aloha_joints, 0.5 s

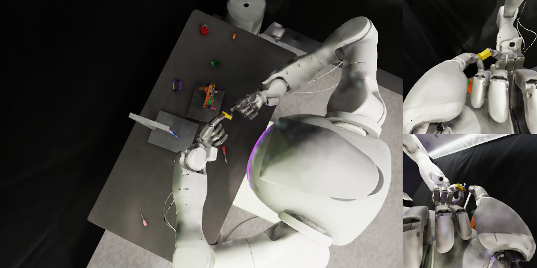R joints 32 -74 13 117 21 29 9, 302 -107 242, 23 68 70, -12 -69 71, 41, tips -56 -61 201, -53 -112 201, -29 -70 100, -9 -76 95, 8 -85 85. L joints 100 -38 -36 100 51 21 -24, 339 -66 269, -29 -85 43, -24 -38 -90, 1, tips -39 92 187, -39 98 186, -23 78 97, -4 79 90, 17 85 83. Camera 347 107 1089, 4 -9 -100, -90 -44 0
[1.744, -0.671, -0.622, 1.748, 0.888, 0.374, -0.427, 0.01, -0.039, 0.092, 0.187, -0.039, 0.098, 0.186, -0.023, 0.078, 0.097, -0.004, 0.079, 0.090, 0.017, 0.085, 0.083, 0.555, -1.287, 0.220, 2.039, 0.364, 0.503, 0.159, 0.45, -0.056, -0.061, 0.201, -0.053, -0.112, 0.201, -0.029, -0.070, 0.100, -0.009, -0.076, 0.095, 0.008, -0.085, 0.085]

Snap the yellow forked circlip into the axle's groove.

[1.744, -0.671, -0.622, 1.748, 0.888, 0.374, -0.427, 0.00, -0.039, 0.092, 0.187, -0.039, 0.098, 0.186, -0.023, 0.078, 0.097, -0.004, 0.079, 0.090, 0.017, 0.085, 0.083, 0.543, -1.271, 0.212, 2.052, 0.379, 0.492, 0.170, 0.44, -0.056, -0.061, 0.201, -0.053, -0.112, 0.201, -0.029, -0.070, 0.100, -0.009, -0.076, 0.095, 0.008, -0.085, 0.085]
